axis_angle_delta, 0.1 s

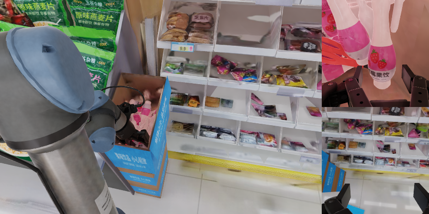R 369 -332 576, 49 2 -87, 2 -100 -1, 88. L 405 186 46, -7 -36 -93, 3 -93 36, 58. Camera 69 3 900, 52 12 -84, 13 -99 -6

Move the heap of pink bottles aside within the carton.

left position: -0.2 -0.3 -0.7; rotation: 0.70 0.65 -0.30 0.1; gripper: 5.8
